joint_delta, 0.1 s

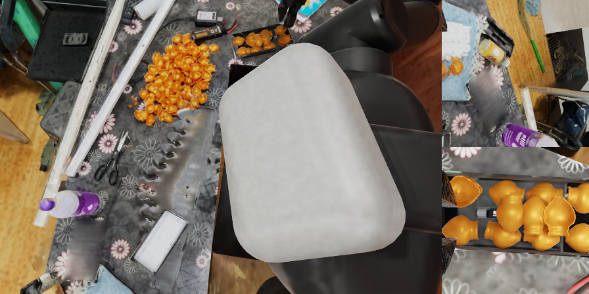R joints 55 -34 -53 -95 17 23 73, 18 -674 76, 4 2 -100, 43 -90 0, 34. L joints 12 15 46 -131 -18 54 -81, 377 441 252, 75 -33 -57, -39 -92 1, 92. Camera 161 42 900, 3 -23 -97, -99 -14 0

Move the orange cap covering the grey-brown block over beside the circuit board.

R497486506502503510508499
